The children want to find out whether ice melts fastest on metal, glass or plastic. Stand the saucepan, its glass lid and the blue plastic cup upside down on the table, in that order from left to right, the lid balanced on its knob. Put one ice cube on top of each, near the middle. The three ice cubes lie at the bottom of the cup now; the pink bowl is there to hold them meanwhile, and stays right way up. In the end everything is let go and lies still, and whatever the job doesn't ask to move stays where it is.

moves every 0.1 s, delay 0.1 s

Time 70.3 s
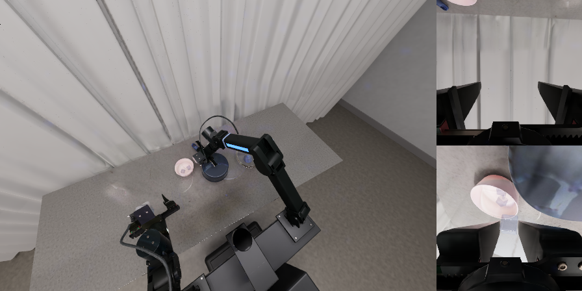C559 R474692340439577482559529425024 L437646276451534580415500448085

R564493514491510505490
R565497514491510505490
R565500513492510505490
R563502512493508505490
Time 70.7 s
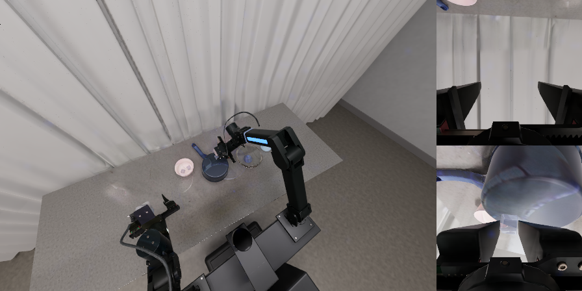C559 R500692346434574483545521413024 L437646276451534580415500448085

R562504512493507505490
R562508511493506504490
R561511509494505504490
R561513508494505503490
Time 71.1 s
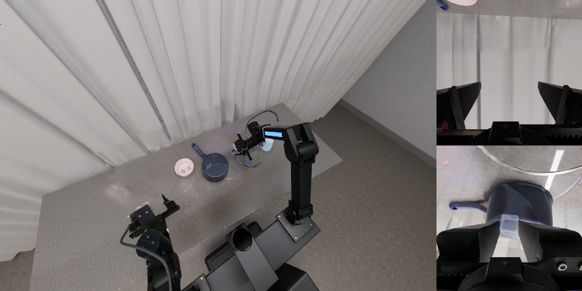C559 R525696353430570486534515407024 L437646276451534580415500448085

R560512509494505504490
R548515508496504504490
R535519504497502503490
R515519501498500503490
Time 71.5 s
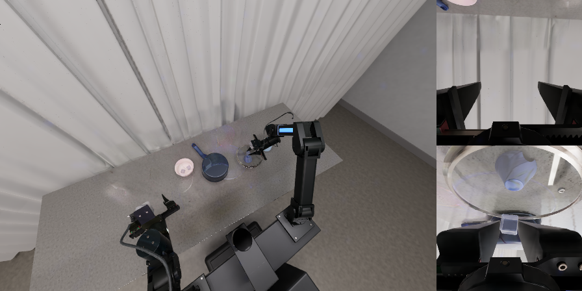C559 R548703357428569487526509404024 L437646276451534580415500448085

R503518499
R497511499
R497505501
R497499501
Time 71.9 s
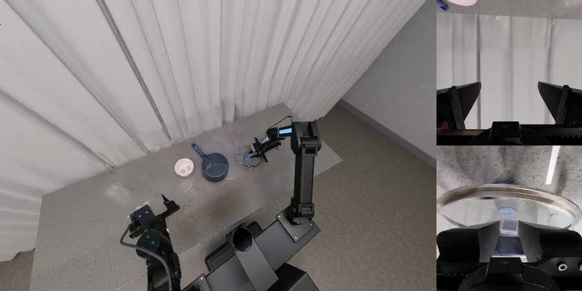C559 R550711357428568485526507404023 L437646276451534580415500448085

R497497501
R497496500
R497496500
R497496500
R497496500
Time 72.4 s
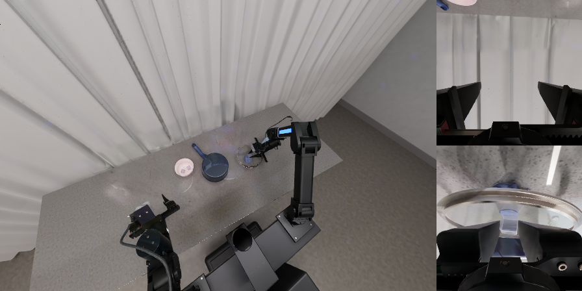C559 R550711357428568486526508404023 L437646276451534580415500448085

R498496500
R499497499
R499498499
hold
